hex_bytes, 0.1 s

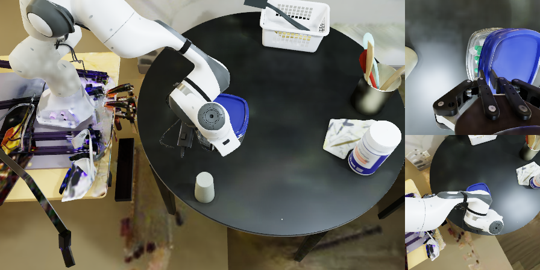R 47 1091 660, 8 91 42, 17 -42 89, 17. Camera 1241, 0 86 51, 100 1 0

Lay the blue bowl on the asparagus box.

8057E98328028067FAFF9
